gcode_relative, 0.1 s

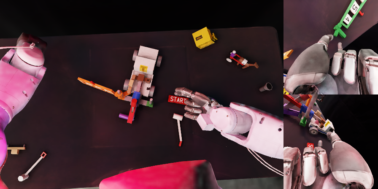R 410 -125 83, 47 88 -8, 8 5 100, 32, tips -53 -68 200, -49 -109 200, -28 -75 101, -8 -76 93, 11 -84 84. L 599 379 76, -1 47 -88, 100 3 0, 30, tips -49 75 196, -47 114 194, -28 79 97, -7 80 91, 12 87 82. Camera 240 24 946, 20 -2 -98, -11 -99 0

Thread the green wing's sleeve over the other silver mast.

T1 G91 G1 X0.0 Y0.0 Z0.0 A0.0 B0.0 C0.0 S34.2
T2 G91 G1 X0.1 Y0.6 Z-1.1 A0.0 B0.0 C0.0 S32.8
